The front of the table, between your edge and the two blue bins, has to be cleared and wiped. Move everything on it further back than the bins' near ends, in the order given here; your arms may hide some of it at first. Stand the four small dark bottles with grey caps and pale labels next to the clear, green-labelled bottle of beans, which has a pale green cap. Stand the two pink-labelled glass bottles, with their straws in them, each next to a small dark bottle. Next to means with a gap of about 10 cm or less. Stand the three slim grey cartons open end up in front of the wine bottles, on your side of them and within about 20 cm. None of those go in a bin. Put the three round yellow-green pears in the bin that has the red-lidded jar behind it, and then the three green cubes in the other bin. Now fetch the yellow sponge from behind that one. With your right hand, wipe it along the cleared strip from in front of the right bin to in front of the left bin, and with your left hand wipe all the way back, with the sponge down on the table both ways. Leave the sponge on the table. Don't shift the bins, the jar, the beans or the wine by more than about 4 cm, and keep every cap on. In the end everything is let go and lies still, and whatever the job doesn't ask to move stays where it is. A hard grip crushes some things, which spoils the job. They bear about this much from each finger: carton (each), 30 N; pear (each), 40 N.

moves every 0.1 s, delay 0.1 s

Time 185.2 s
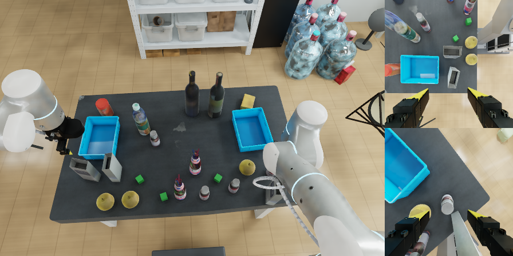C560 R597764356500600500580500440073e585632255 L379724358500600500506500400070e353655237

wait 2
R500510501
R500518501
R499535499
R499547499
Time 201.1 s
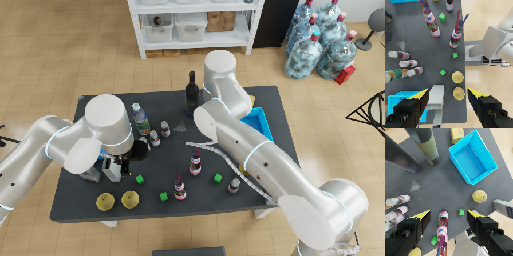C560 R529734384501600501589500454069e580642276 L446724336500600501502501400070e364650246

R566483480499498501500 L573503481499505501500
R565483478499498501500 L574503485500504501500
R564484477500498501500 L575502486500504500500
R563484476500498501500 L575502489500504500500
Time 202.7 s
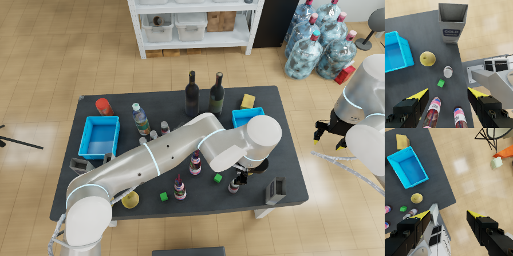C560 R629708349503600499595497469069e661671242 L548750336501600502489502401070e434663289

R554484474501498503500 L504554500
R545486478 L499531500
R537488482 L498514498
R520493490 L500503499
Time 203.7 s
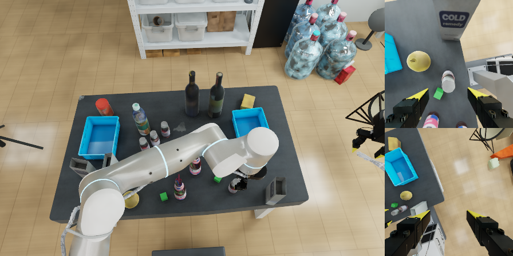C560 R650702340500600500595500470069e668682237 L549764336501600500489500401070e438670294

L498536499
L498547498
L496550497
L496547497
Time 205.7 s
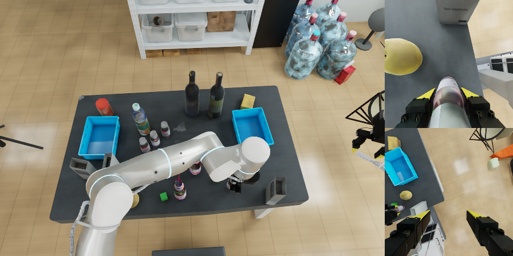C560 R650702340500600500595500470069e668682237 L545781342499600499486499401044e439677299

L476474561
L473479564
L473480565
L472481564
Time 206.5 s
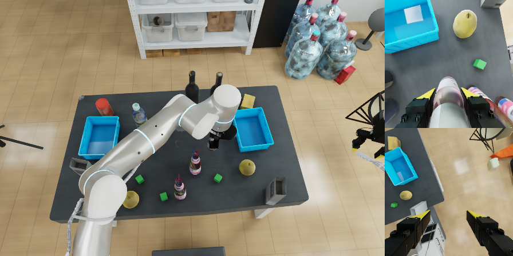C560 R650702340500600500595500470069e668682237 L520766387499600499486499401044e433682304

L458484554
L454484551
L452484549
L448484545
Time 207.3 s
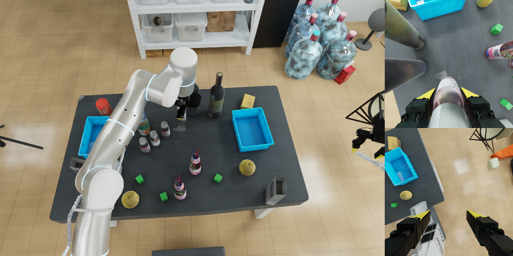C560 R650702340500600500595500470069e668682237 L480754419500600499486499401044e426690309

L439506537
L446528530
L454544526
L468560515
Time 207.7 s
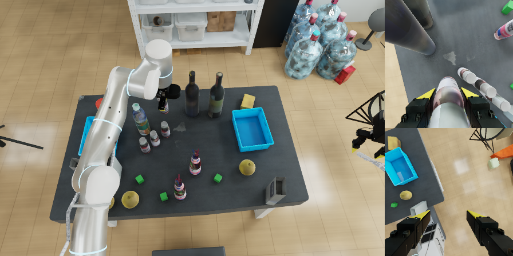C560 R650702340500600500595500470069e668682237 L459761431500600501488501401044e420696313

L478567509
L489561501
L495553497
L500536497
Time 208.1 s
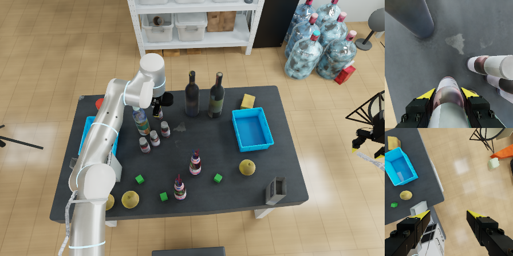C560 R650702340500600500595500470069e668682237 L454783434500600501488501401044e415704316

L500526497
L500513499
L500506499
hold
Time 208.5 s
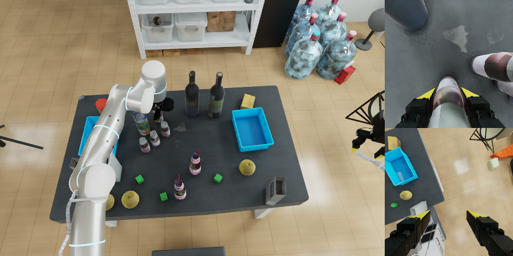C560 R650702340500600500595500470069e668682237 L454789433500600500488500401044e414706317

hold
hold
L500500500500500500528
L500499500500500500528
L500489500500500500517
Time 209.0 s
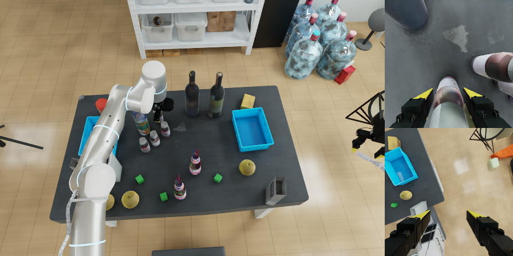C560 R650702340500600500595500470069e668682237 L454789433500600500488500401068e414706316

L500478500
L500458502
L500443503
L506441497
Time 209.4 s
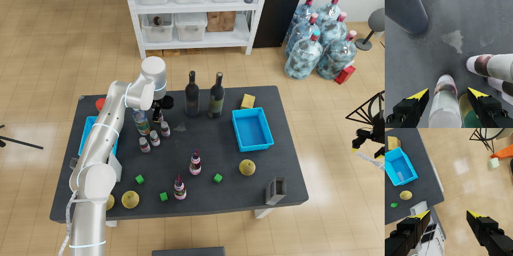C560 R650702340500600500595500470069e668682237 L453778432499600498488498401070e415701315

L511445490
L519453472
L526456460
L529458451
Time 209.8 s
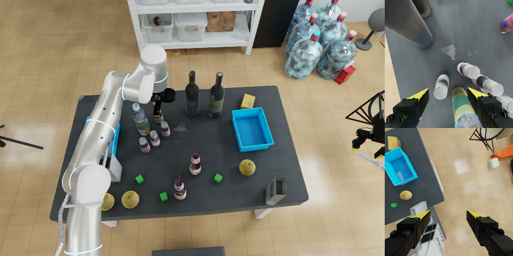C560 R650702340500600500595500470069e668682237 L460760424500600500490500400070e413689310

L530459449
L531461448500502500496
L532462448
L533463447
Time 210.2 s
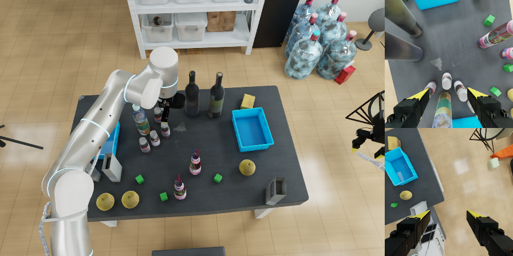C560 R650702340500600500595500470069e668682237 L473746405499600500490500400067e409673300

L533464447
L533466446
L533467446
L533469445
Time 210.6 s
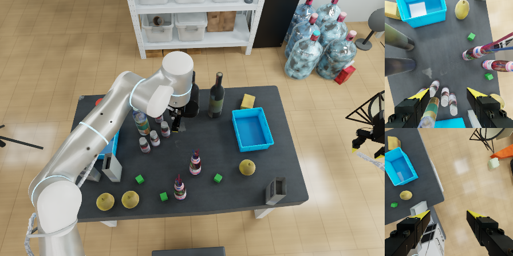C560 R650702340500600500595500470069e668682237 L486734385499600500490500400067e408663291

L534471445
L533478446
L532485448
L523501462
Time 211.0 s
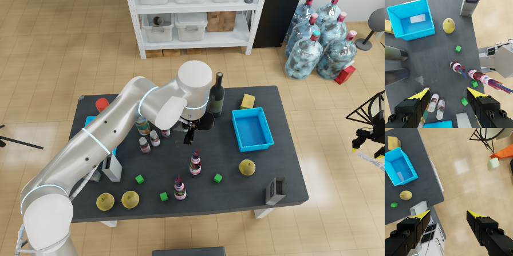C560 R650702340500600500595500470069e668682237 L499726366500600500490500400067e409656284

L515513474
L504513486
L500505494
hold
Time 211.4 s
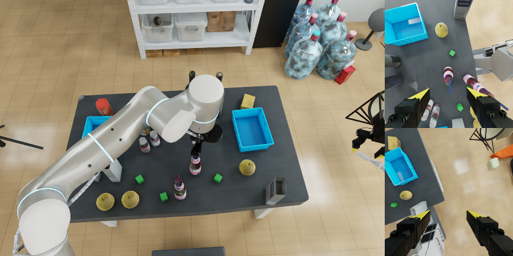C560 R650702340500600500595500470069e668682237 L503729359499600500488500401067e409655282

hold
hold
hold
hold
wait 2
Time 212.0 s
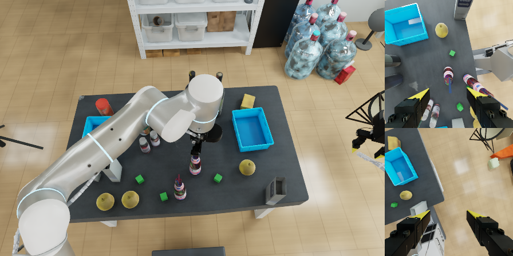C560 R650702340500600500595500470069e668682237 L503729359500600500488500401067e409655283

hold
L499513499
L499526499
L497545498
L496557498
L496551496
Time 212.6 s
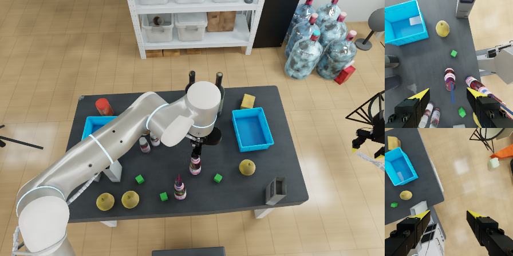C560 R650702340500600500595500470069e668682237 L504739360501600502489502401067e408656284

L496538495
L499519497499501501460
L500509498500501500460
L500504499500501500460
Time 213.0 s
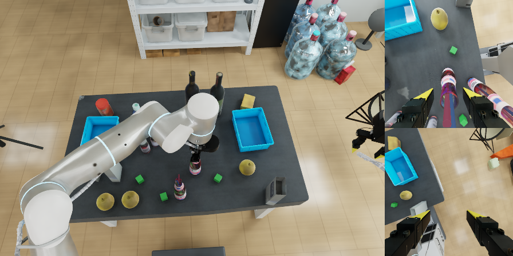C560 R650702340500600500595500470069e668682237 L503751359500600500488500401032e407659287

L499502498500500501468
L500501499500500501474
L500501499500500500473
L500501500500500500473
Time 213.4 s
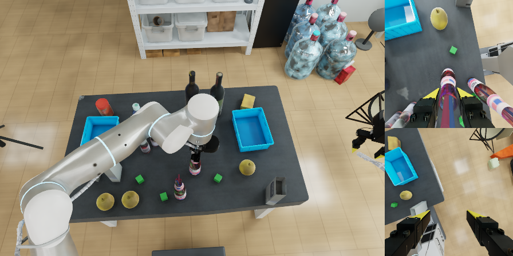C560 R650702340500600500595500470069e668682237 L503751359500600500488500401028e407659287

hold
hold
L499492501
L498482502
L490474517
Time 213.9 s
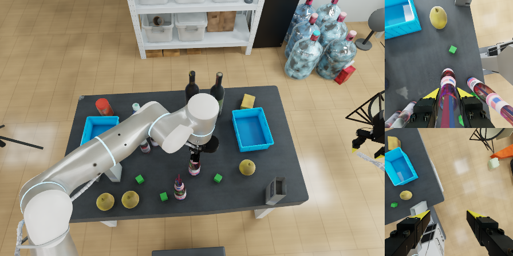C560 R650702340500600500595500470069e668682237 L502750359499600499488499401028e407659287

L482469530
L471474545
L464482554
L459491558
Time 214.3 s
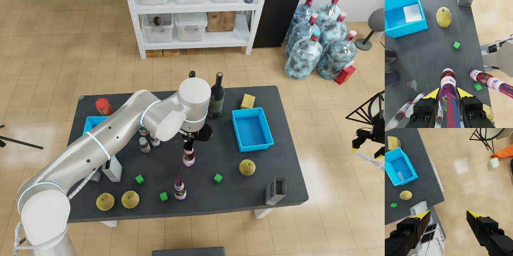C560 R650702340500600500595500470069e668682237 L491741372499600499486499401028e405660288

L459496557
L463505550
L468511545
L480520529
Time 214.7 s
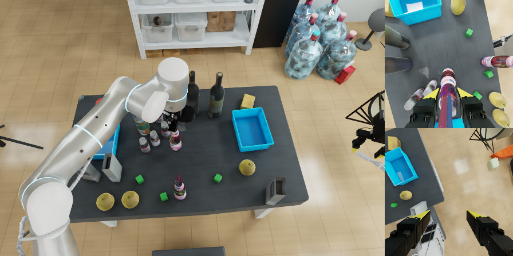C560 R650702340500600500595500470069e668682237 L476742391500600500487500401028e403664292

L491525515
L498522503
L500518499
L501509500
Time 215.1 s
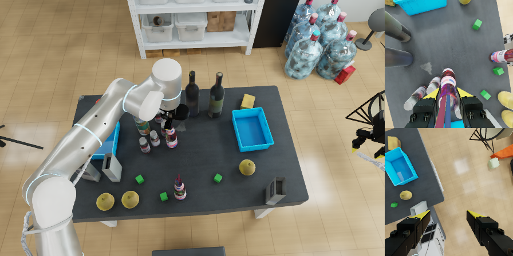C560 R650702340500600500595500470069e668682237 L473750395500600500488500401028e402668295

L501502500
hold
hold
L501499500501500500536
L501498500501500500536
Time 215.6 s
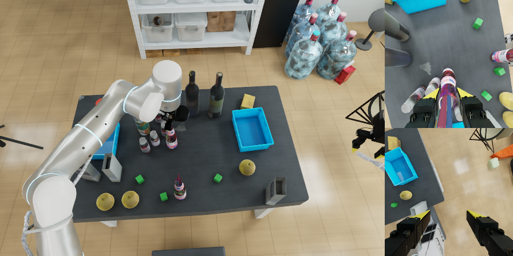C560 R650702340500600500595500470069e668682237 L473751395500600500488500401034e402668296

L500487500500500500529
L500476501500500500509
L502454502
L502439502
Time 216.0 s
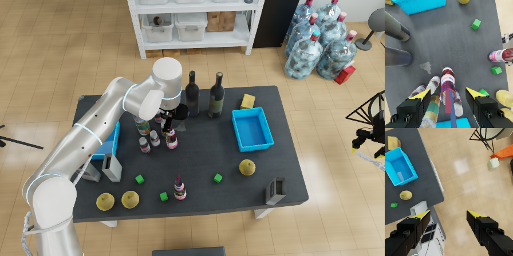C560 R650702340500600500595500470069e668682237 L472744394498600498488498401062e403666294

L496434496502500498500
L488438489503500498500
L471456473
L459471461
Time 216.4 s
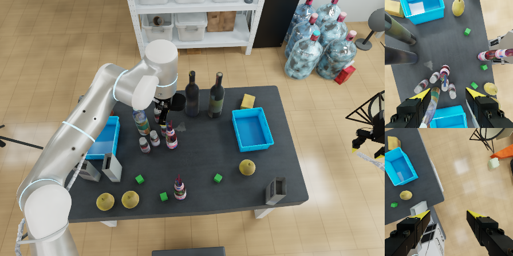C560 R650702340500600500595500470069e668682237 L468722389500600500488500401062e399659286

L451488451
L449499448
L462506441
L476509437
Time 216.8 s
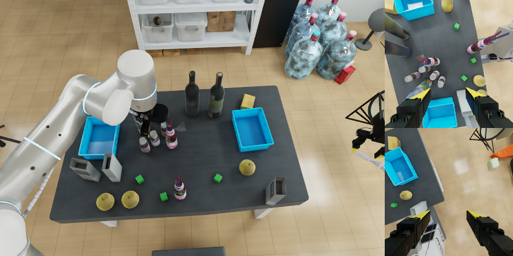C560 R650702340500600500595500470069e668682237 L452720369500600501489501401062e383652269

L503511436
L523511437
L541511441
L550510447
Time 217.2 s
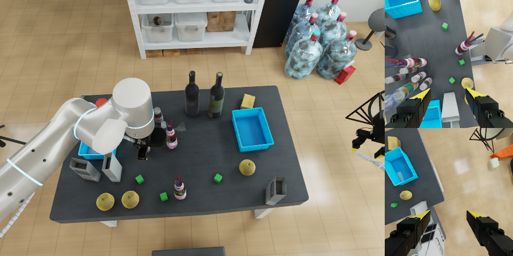C560 R650702340500600500595500470069e668682237 L459725347500600500490500400062e376648259

L555509453
L558510457
L550509466
L541507473
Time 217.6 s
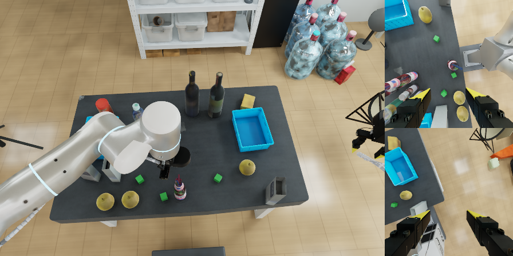C560 R650702340500600500595500470069e668682237 L480728332500600501489501401062e381647259

L523504486
L510502494
L502500499
hold
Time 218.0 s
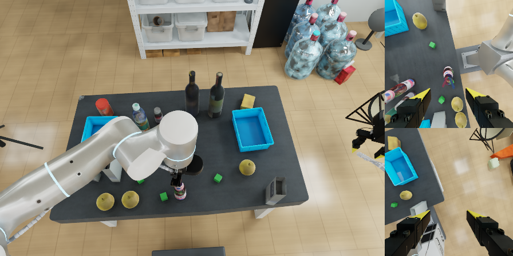C560 R650702340500600500595500470069e668682237 L485729328500600500488500401062e385646262

hold
L500513500
L500526499
L496545498
L495557498
L495550496
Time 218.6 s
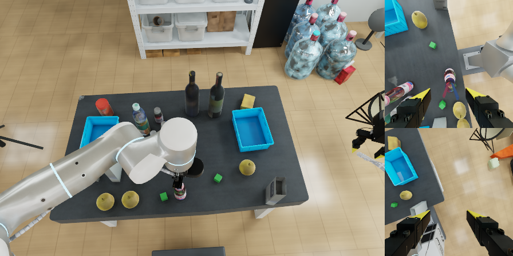C560 R650702340500600500595500470069e668682237 L487739329501600502488502401062e385647263

L495537495497500502500
L498518497499500501460
L498508499500500501460
L499503500500500500460
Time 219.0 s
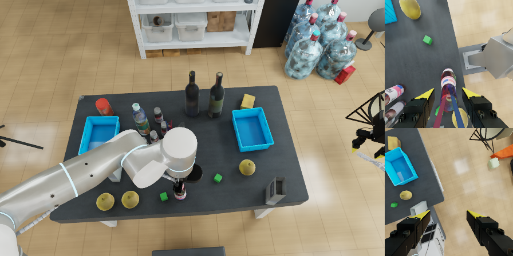C560 R650702340500600500595500470069e668682237 L486751328500600500488500401039e385649267

L499502500500500500472
L499502500500500500473
L498502500500500500473
L498501500500500500473
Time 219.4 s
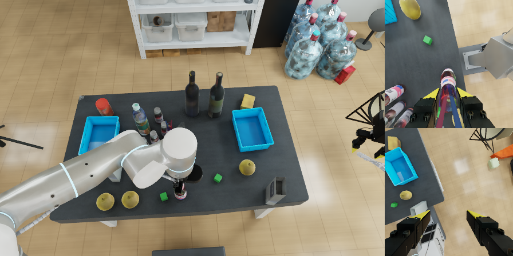C560 R650702340500600500595500470069e668682237 L486751328500600501488501401028e385649267

L498501500
L498502500
L499502500
L499501500
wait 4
L498491501
L497480502
L488467517
L480457531
L469458544
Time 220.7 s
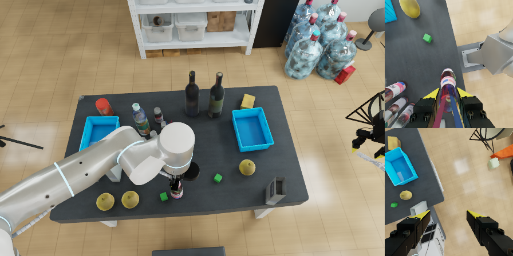C560 R650702340500600500595500470069e668682237 L479743332498600499486499401028e383649265

L464462550
L460468553
L458470554
L458471553
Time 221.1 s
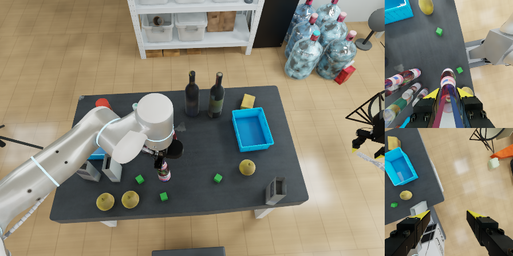C560 R650702340500600500595500470069e668682237 L466732348499600499486499401028e379649264

L458471553
L458471553
L459472553
L459473553
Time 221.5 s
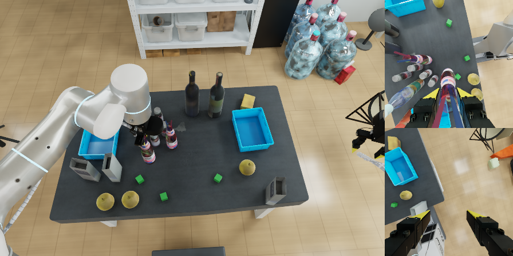C560 R650702340500600500595500470069e668682237 L446721368499600499486499401028e378652267

L459473553
L460486552
L461498551
L466524541
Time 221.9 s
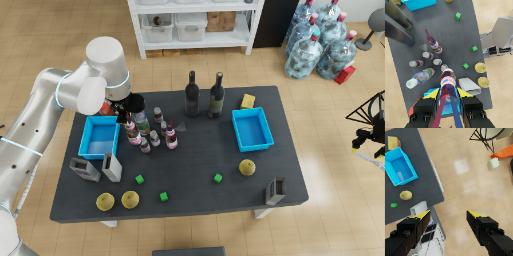C560 R650702340500600500595500470069e668682237 L429716387500600500487500401028e379656274

L473543533
L482559518
L489566509
L495559501
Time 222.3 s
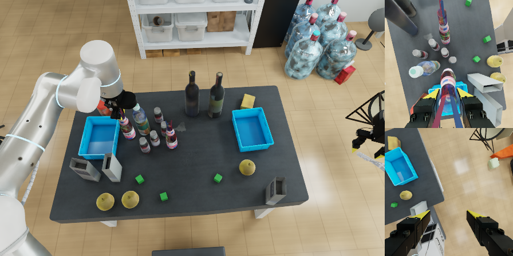C560 R650702340500600500595500470069e668682237 L421735397500600502488502401028e377661280

L498549498
L500531498
L500520498
L501508500
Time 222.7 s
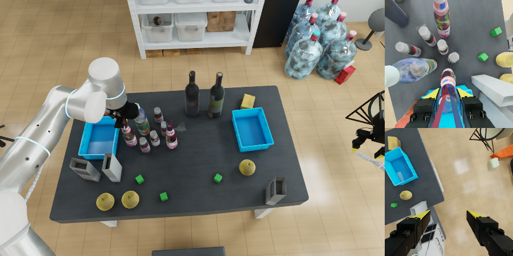C560 R650702340500600500595500470069e668682237 L420750396500600500488500401028e374664282

L501502500
hold
hold
L501499500500500500536
L501498500500500500536
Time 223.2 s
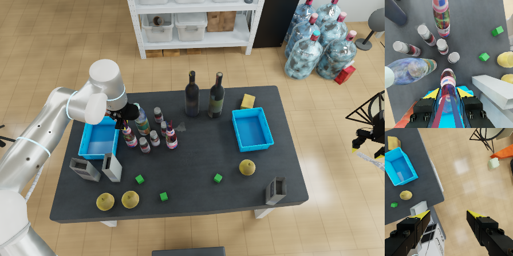C560 R650702340500600500595500470069e668682237 L420751396500600500488500401034e374665282

L501487500500500500529
L501475500500500500509
L502452503501498499500
L503435504501495497500
